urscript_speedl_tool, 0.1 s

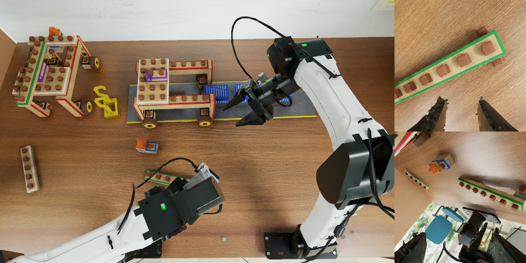R 91 580 272, -72 65 -21, 64 52 -57, 53. L -29 666 77, 12 94 33, 74 14 -66, 27. Camera 785, -1 93 36, 100 1 0

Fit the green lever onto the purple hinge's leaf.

speedl(in_tool([0.000, 0.000, 0.000, 0.00, 0.00, 0.00]), a=5) # right
rq_move(110) # right
speedl(in_tool([-0.030, -0.040, -0.004, -0.15, 0.30, -0.79]), a=5) # left
rq_move(184) # left
